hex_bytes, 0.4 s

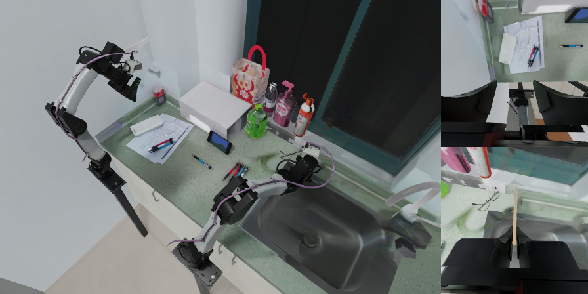R 380 968 627, 55 41 72, 82 -14 -55, 7. L -420 804 925, 31 87 39, 76 3 -65, 87. Camera 1312, 0 79 61, 100 0 0

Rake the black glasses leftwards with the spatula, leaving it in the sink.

6C49A964E5F8600A4CFEE800800800800800800000
